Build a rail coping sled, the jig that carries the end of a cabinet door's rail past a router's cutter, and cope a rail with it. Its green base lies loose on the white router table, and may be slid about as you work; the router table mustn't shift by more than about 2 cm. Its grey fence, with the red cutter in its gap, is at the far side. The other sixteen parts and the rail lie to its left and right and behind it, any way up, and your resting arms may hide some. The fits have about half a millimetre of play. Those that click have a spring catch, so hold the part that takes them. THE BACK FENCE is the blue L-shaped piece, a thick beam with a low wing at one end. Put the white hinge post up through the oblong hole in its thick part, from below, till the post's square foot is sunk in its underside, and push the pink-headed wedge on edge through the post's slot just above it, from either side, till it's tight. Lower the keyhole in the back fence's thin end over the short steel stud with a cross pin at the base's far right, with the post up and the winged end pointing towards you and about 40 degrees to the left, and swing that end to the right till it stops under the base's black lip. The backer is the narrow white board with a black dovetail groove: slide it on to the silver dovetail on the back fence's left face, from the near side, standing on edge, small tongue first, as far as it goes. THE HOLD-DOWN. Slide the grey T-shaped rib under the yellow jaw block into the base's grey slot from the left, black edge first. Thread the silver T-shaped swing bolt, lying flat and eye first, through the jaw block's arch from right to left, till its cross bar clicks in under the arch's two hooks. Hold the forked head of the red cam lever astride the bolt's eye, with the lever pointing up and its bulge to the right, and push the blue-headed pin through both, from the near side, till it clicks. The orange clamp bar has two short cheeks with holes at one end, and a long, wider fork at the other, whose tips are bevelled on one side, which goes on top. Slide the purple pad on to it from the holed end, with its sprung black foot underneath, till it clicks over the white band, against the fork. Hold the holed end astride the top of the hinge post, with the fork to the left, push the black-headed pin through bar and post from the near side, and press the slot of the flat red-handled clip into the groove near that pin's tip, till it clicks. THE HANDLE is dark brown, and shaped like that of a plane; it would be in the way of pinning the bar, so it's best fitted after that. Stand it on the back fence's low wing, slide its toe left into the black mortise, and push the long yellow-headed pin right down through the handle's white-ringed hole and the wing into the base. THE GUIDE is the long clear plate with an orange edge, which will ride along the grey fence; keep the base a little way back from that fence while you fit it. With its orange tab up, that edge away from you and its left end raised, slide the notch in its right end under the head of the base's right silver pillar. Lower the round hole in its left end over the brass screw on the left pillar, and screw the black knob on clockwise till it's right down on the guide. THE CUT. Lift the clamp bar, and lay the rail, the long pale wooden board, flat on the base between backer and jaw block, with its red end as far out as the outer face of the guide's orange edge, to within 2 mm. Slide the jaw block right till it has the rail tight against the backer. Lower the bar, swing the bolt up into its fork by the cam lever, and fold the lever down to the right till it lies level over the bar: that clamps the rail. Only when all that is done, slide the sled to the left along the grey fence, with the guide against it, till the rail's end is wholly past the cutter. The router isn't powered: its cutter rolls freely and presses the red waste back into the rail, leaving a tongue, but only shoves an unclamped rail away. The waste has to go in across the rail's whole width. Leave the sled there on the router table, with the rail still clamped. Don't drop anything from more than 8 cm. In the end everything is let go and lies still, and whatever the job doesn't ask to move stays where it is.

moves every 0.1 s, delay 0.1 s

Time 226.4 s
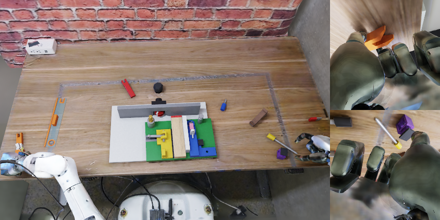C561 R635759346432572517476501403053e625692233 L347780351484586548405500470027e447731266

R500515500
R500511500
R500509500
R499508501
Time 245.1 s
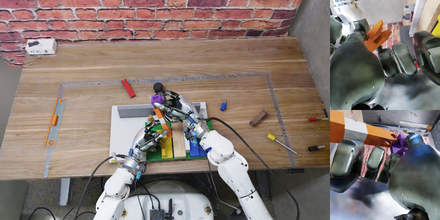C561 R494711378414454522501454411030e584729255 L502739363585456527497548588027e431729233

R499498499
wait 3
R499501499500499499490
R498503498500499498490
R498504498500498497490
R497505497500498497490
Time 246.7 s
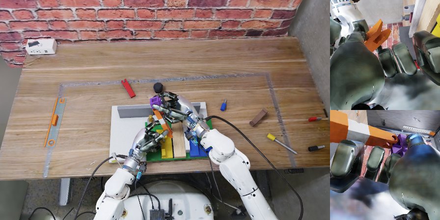C561 R493712376410460519501455411030e587728257 L503739362586456527497548588027e430729233

hold
R498501500499499498490
R495501501499498495490
R493501501500498494490
R492500501500498495490
R495499501499499497490
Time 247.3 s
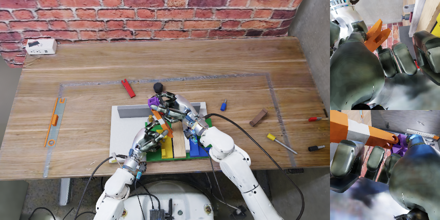C561 R491713376408466517501454411030e588727260 L502739362585456527497548588027e430729233

R498499501
hold
hold
hold
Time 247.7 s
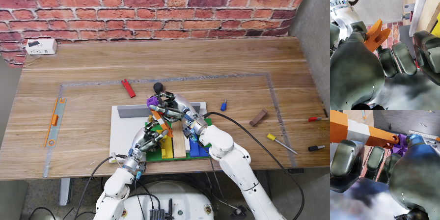C561 R490713376407468516500454411030e589727262 L502739363585456528497548588027e430729233

R497500500500499498490
R494501500500497496490
R493501500501497495490
R495500500501498497490
R498499500
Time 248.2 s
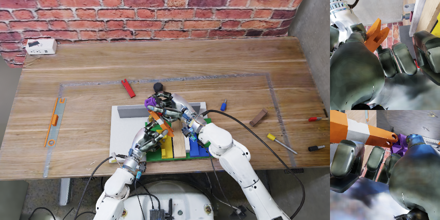C561 R488714376405472513501454411030e589726264 L502739363585456527497548588027e431729233

hold
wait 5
R497500500500499497490
R495502500500497495490
R493502499500497494490
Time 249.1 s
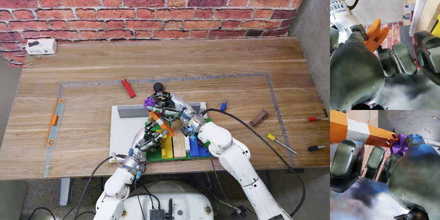C561 R487714376404475512501454411030e590726266 L502739363585456527497548588027e431729233

R493502499499497493490
R494502499499497494490
R496500499500498497490
R498499499
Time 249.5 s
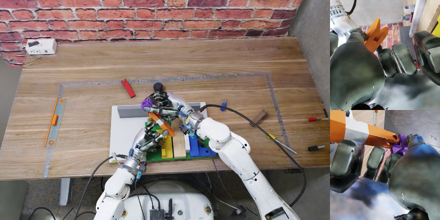C561 R485716376402484508500453412030e591724271 L503739362585456527497548588027e431729233

R499499499
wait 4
R497501498500499497490
R495503497500498495490
R495502497500498495490
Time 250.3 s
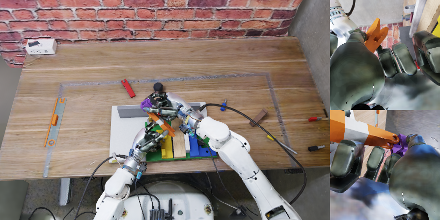C561 R484716376401487507500453412030e592724273 L503739362585456527497548588027e431729233

R497501497
R498500498
R498500498
R498500498
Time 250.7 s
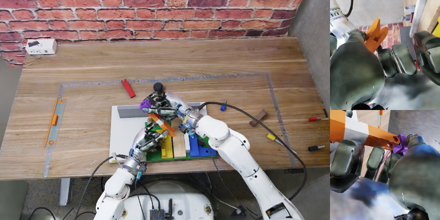C561 R484717375401490506499454411030e592723275 L503739362585456527497548588027e431729233

R499500498
R499500498
R499500498
R499500498
R500501497
R501503496
R502505496
R503506495 L498501501
R503507495499499499490 L497500502
R503508495 L497500503
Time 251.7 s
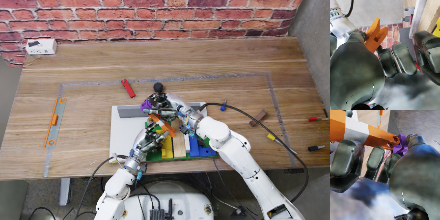C561 R484717374401490506499454411030e593723274 L504739361586456526498548588027e431729233

R500500500500500500490 L496499504
R500500500 L496498504
L496498504
L496499504
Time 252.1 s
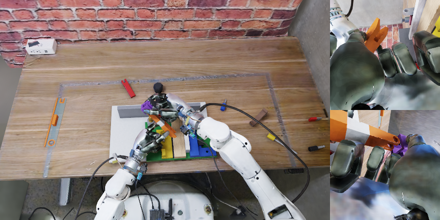C561 R485717374401490505500455411030e593723273 L504739361586456526498548588027e431729232

L496499503
L496499503
R498501499499500499490 L496499503
R495501498498500498490 L496499503
R496500498 L496499503
R497500498 L496499503
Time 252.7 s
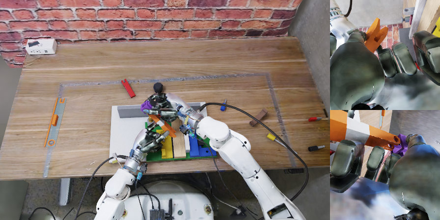C561 R484717374400492506498454411030e593723274 L503739361586456526498548588027e431729232

R498500498 L497500503
R498501498 L497500503
R498501497 L497501503
R498501497 L497501503
R498501498 L497501503
R498501498 L497501503
R497500498 L497501503
R496500497499499500490 L497501503
R497500497 L497501503
R497499497 L497501502
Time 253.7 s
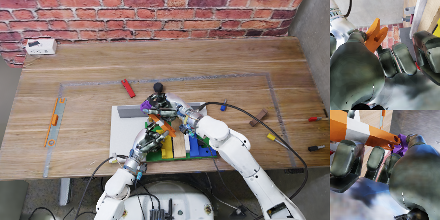C561 R484717374400493506498454411030e593723275 L503739362586456526498548588027e431729233

R497500497 L497501502
R497500497 L497501502
R497500497 L497501502
R497500497 L497501502
R498500497 L497501502
R498500497 L498501502
R497500497500499500490 L498501502
R496499497 L497501502
R497499497 L498502502
R497500497 L498502502
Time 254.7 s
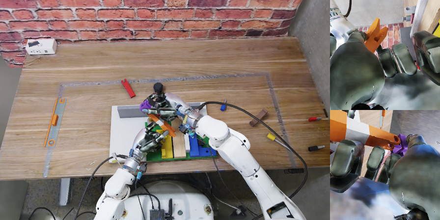C561 R484717374400493506498454411030e593722276 L503738362585455526498548588027e431729233

R497500497 L498502502
R498500497 L498502502
R498500497 L498502502
R498500497 L498502502
R498500497 L498502502
R498500497 L498502502
R497500497500499500490 L498502502
R496499497500498499490 L498502502
R496499497 L498502502
R497499497 L498502502
R498499497 L499503501
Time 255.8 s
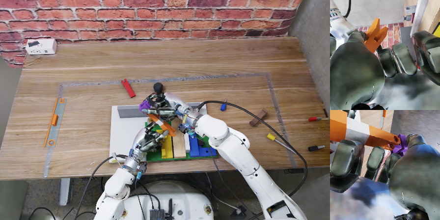C561 R483717374400495505498454411030e593722277 L503738362585455527498547588027e431729233

R498499497 L499503501
R498499497 L498503501
R498499497 L498503501
R498499497 L499503501
R498499497 L499503502
R499501496 L498503502
R500502495 L498503501
R501504495 L498503501
R502505494 L498503502
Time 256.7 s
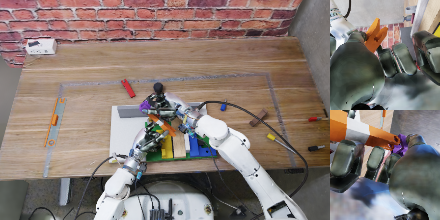C561 R483717374400495504499455411030e593722276 L503738362585455526498547588027e431729233

R503506494 L498502502
R503507494 L497502503
R502507494 L496501503
R500500500500500500490 L496500504
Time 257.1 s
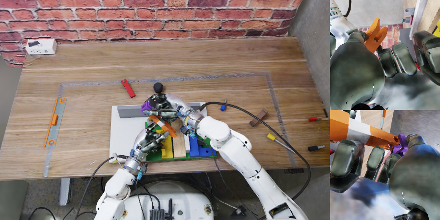C561 R484718373400494504499455411030e594722275 L504739361586456526498548588027e431729232

R500500500 L496499503
L496499503
L496500503
L496500503
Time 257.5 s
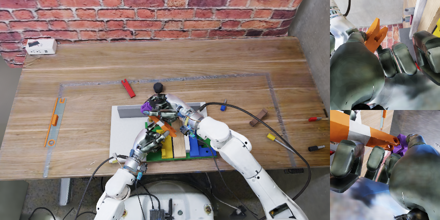C561 R484717373400494504499455411030e594722275 L504739361586456526498548588027e431729233

L496500503
R498501500499500500490 L497500503
R495501501498499499490 L497500503
R494501501 L497500503
R496501500 L498500502
R498501499
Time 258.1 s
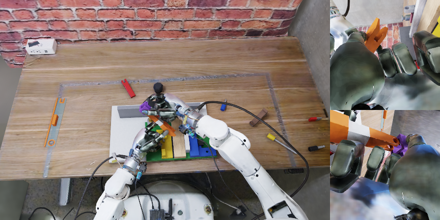C561 R483717373400495503499454411030e594722277 L503739362585456527497548588027e431729233

R499501499
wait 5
R496501500
R494501501499498499490
R495501500
R498501500 L502500499
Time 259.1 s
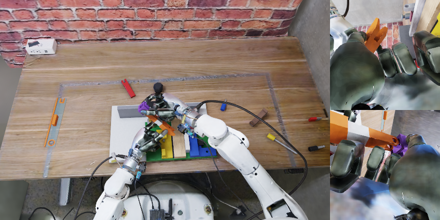C561 R482718373400496502500454411030e593722278 L502739363585456528496548588027e430729233

L502500498
L502500498
L502500498
L502500498
L502500498
L502500498
R497502500500499499490 L502500498
R494503500500498497490 L502500499
R495503500500498497490 L502499498
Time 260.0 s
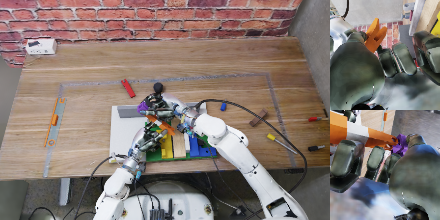C561 R481718373400497501501454411030e593721279 L502739363585456528496548588027e430729233

R497501500 L502499498
L502500498
R501501501 L502500498
R501501502 L502500498
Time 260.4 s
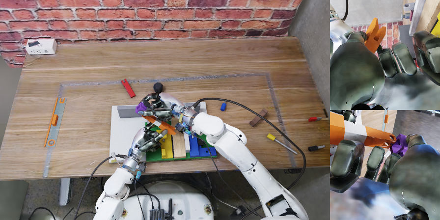C561 R480718373400499499501454411030e593721281 L502739363585456528496548588027e430729233

R501501502
R501501502
R501500501
R501500501
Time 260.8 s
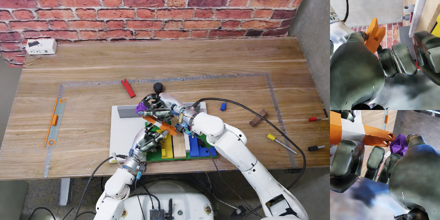C561 R479718373400499499501454411030e593720282 L503739362585456527497548588027e431729233

R501500502
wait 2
R499503500500499497490
R498505498500498494490
R497505497500497493490
R496505497500497493490
R496505496499496493490 L498500501
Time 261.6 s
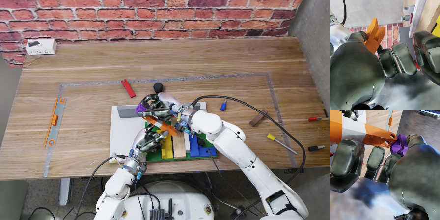C561 R479720373400506497500454411030e593719285 L503739362586456527497548588027e431729233

R496505496499496493490 L498500501
R497503497500498496490 L498500501
R498502498 L499500502
R499501498
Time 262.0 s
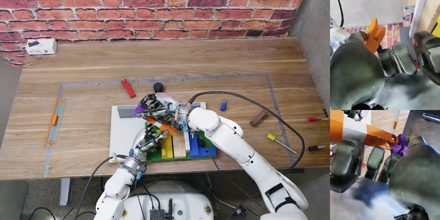C561 R478721372401514494499454411030e593716290 L503739362586456527497548588027e431729233

R500501498
R500501498
R500501498
R499501498
R499501498
R501502497
R503503496
R504504496
R504505495
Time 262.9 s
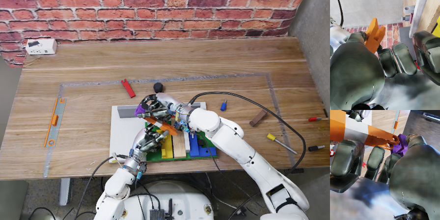C561 R479722372401514494499454411030e594716289 L503739362586456527497548588027e431729233

R504505495
R505505496
R505506496 L498499500
R506507496 L497498501
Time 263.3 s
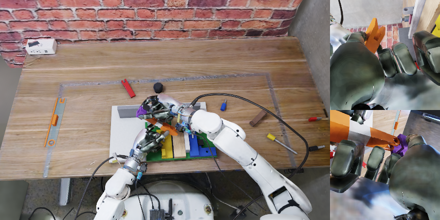C561 R480722371401513494500455411030e595717287 L504740362586456527498548588027e431729233

R500500500500500500490 L496498502
R500500500 L495498503
L495497503
L496498503
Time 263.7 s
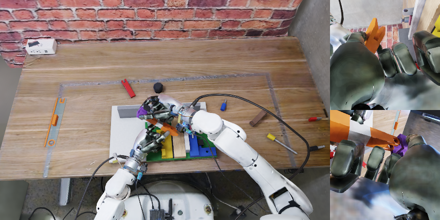C561 R480722371401513494500455411030e595716287 L504740361586456526498548588027e431729233

L496498503
R499501500499499498490 L496498502
R497500501499498496490 L496498502
R495501501499496494490 L496498502
R494501500499496493490 L496498502
R496501500499497496490 L498499501
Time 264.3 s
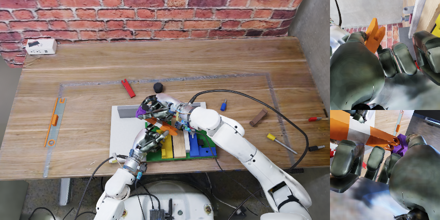C561 R479723371402519490500454411030e595714291 L503739362586456527497548588027e431729233

R498500500
L501502499
L502502498
L502501499
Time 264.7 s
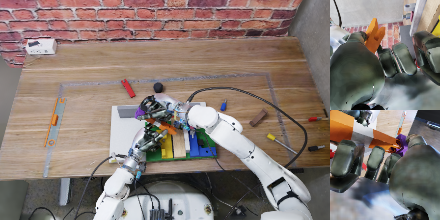C561 R478723370403521488501453412030e595713294 L502739362585456527497548588027e430729233

L502501499
L501501499
L501501499
L501501499
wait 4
R502501500501500499490
R504502499
R505503498
R505504498501500499490
R506504499
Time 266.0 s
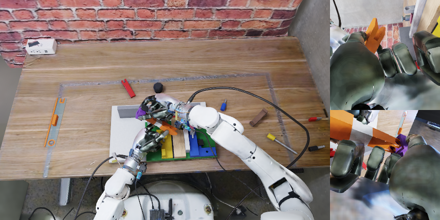C561 R479723370403522488501455411030e596713294 L503739362586456527497548588027e431729233

R506505499 L498499502
R500500500500500500490 L497500502
R500500500 L496499503
L496499503
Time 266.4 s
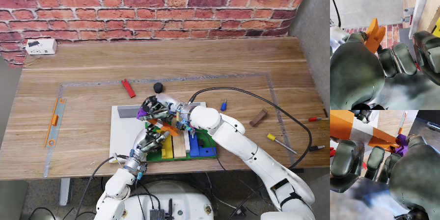C561 R480723370403522488501456410030e597712293 L504739362586456526498548588027e431729233

L497500502
R501502500 L498500502
R502503500499501501490 L498500502
R503505501 L498500502
R505506500 L498500502
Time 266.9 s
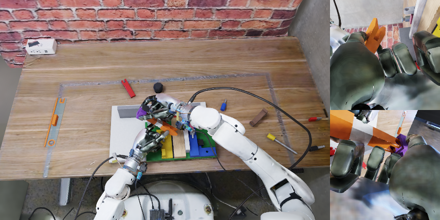C561 R480723370403521488502456410030e597713293 L503739362586456526498548588027e431729233

R507507499 L498500502
R508508499 L498499502
R508509498 L497499502
R509510497 L496498503
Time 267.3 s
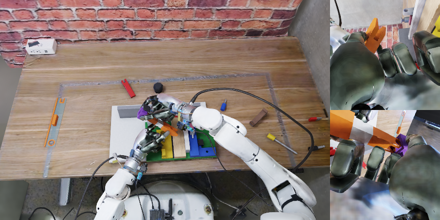C561 R481723370403520488502456410030e598713291 L504739361586456526498548588027e431729233

R509510497 L496498503
R506507498 L498498502
R504507499 L497498502
R503507499 L496498503
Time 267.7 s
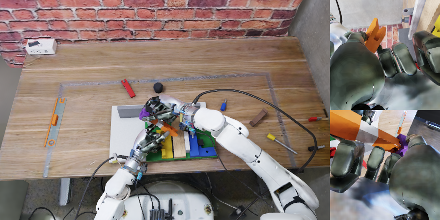C561 R482724370403520488502456410030e599713289 L504740361586456526498548587027e431729233

R503507499 L496498503
R503507499 L496497503
R503507499 L496497503
R503507499 L496497503
R503507499 L496497503
R503505500499502501490 L496497503
R503504500499503504490 L496497503
R505505499498503503490 L496497503
R507507498 L498498502
R507507498 L499498502
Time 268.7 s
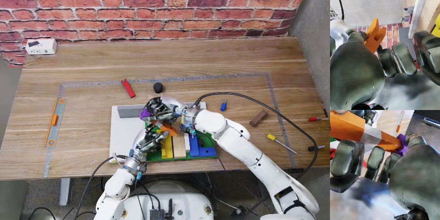C561 R483724370402516491501456410030e599714287 L503739362586456527498548588027e430729233

R508509497 L498498502
R509511497 L497498502
R509512496 L496497503
R507511497 L495497504
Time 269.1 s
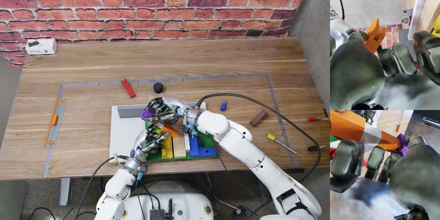C561 R485724369402515491502457410030e601714285 L504740361586456526498549587027e431729232

R505510498 L494496505
R505510498 L494495506
R505510498 L494495506
R504510498 L494495506
R504510498 L493495506
R504510498 L493495506
R504510498 L493495506
R504510499499501500490 L493495506
R504509499499502501490 L493495506
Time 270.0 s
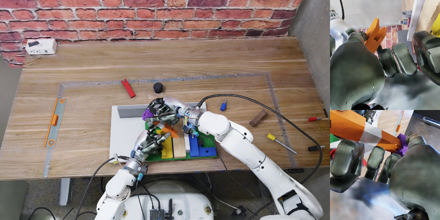C561 R486724369402515491502457410030e601714284 L505740361586456526499549587027e431729232

R504510499499503502490 L494495506
R504508499500503502490 L495495505
R505508498 L497496503
R500500500500500500490 L500498501
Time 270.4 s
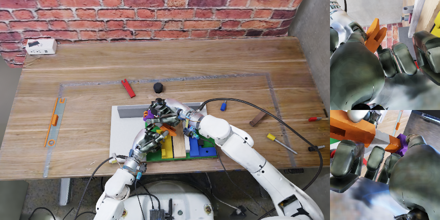C561 R486726369401512494501457410030e601716280 L502739362586456527497548588027e430729233

R500500500 L502499499
L502499499
L502501499
L502501499
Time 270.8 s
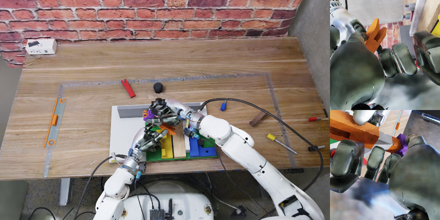C561 R487726369401512494501458409030e602716280 L502739363585456527497548588027e430729233

L502501499
R505506498499500501490 L501501499
R509509497
R513512496
R513513495
R509509497
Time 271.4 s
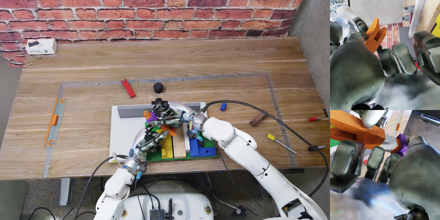C561 R490728368401511493502457410030e604715277 L503739362586456527497548588027e430729233

R507508498
R507508498
R507507498
R507507498
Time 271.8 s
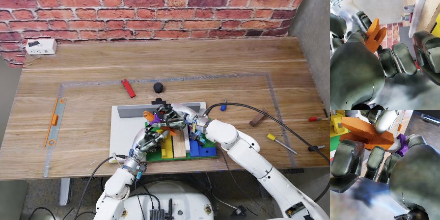C561 R492730367401511493502457410030e606715274 L503739362586456527497548588027e430729233

R507507498
R506506498
R505506499
R505506499
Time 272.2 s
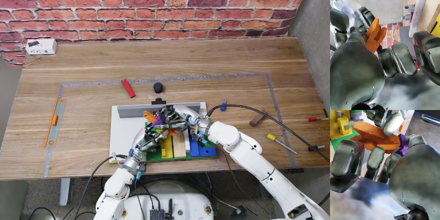C561 R494732366401511493502457410030e607714272 L502739362585456527497548588027e430729233

R504505499
R503503499
R502503500
R502503500
